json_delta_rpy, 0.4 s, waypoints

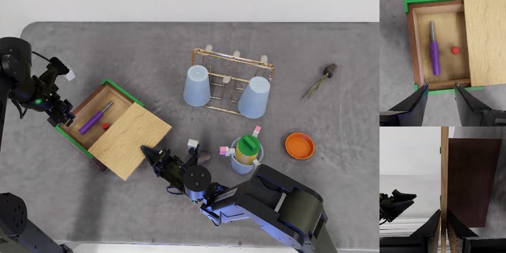R 300 138 114, 61 79 -5, -3 -4 -100, 6. L 362 322 203, 19 -19 -96, -68 -74 1, 35. Camera 1 -6 864, 44 3 -90, 2 -100 -3

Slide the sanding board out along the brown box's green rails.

{"right": {"position": {"x": -28.4, "y": -35.6, "z": 31.4}, "rotation": {"roll": -0.2, "pitch": -2.8, "yaw": -0.4}, "grip": 0.00}, "left": {"position": {"x": -7.3, "y": 3.9, "z": 4.5}, "rotation": {"roll": 0.8, "pitch": 0.4, "yaw": -1.2}, "grip": 0.38}}
